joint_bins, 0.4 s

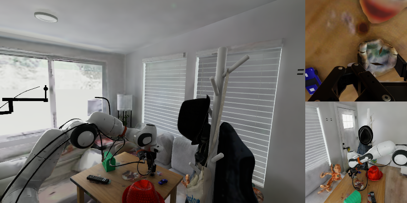R joints -4 28 0 -91 -1 120 25, 685 -59 14, 0 0 -100, 47 88 0, 54. Camera -38 -744 647, 72 69 -12, 69 -72 3

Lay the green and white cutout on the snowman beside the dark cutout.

128 127 128 129 128 126 128 141
